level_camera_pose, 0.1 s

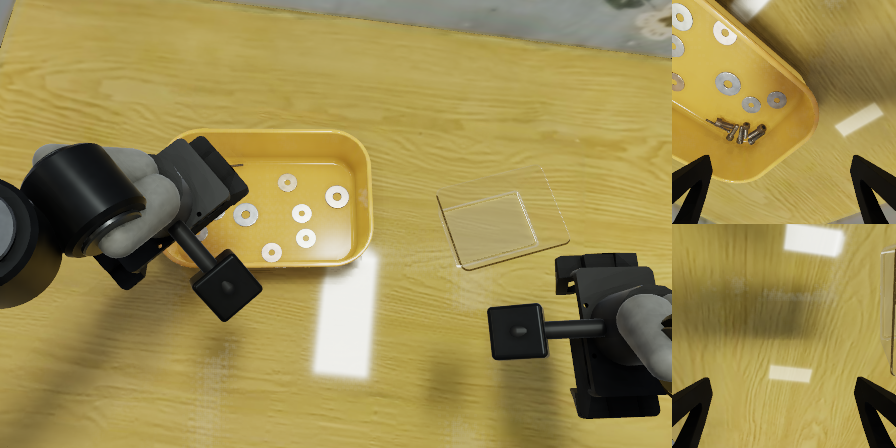R 261 524 44, 3 100 -1, -3 1 100, 89. L -122 522 153, -4 99 11, -75 5 -66, 89. Camera 656, 6 96 28, 100 -6 0
R565631261503600499497501600089 L469630288496599511425505434089

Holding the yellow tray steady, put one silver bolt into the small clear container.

L471630296497599511442507419089
